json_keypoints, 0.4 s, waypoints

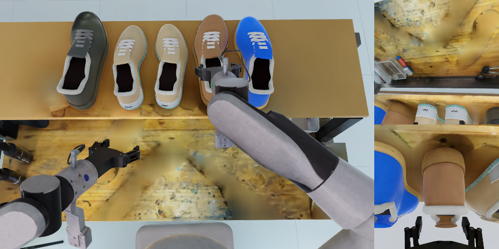R 531 -87 377, 65 1 -76, -4 100 -2, 68. L 338 142 365, 55 -32 -77, 27 94 -20, 69. Camera 151 -7 1118, 31 -1 -95, -1 -100 0
{"right": {"points": [452.6, -88.0, 468.1, 532.7, -131.0, 378.1, 529.5, -42.6, 376.6]}, "left": {"points": [271.8, 180.4, 457.9, 349.6, 184.0, 356.2, 325.6, 99.8, 374.3]}}

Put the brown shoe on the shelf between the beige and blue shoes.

{"right": {"points": [451.7, -88.1, 500.5, 532.0, -131.6, 410.8, 528.9, -42.3, 409.2]}, "left": {"points": [271.9, 180.2, 458.0, 349.6, 183.8, 356.3, 325.7, 99.5, 374.3]}}
